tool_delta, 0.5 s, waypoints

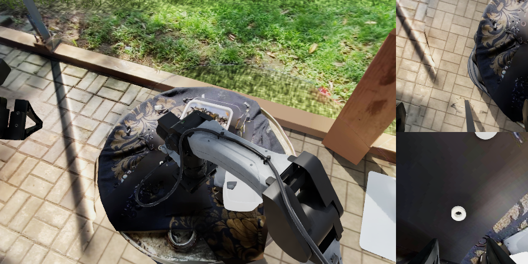R -3 657 269, 4 100 -5, 73 0 68, 40. L -354 390 284, 4 87 48, 100 0 -8, 98. Camera 696, 0 83 56, 100 0 0

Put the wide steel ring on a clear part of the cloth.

R473695499500510552501 L500500500500500500500
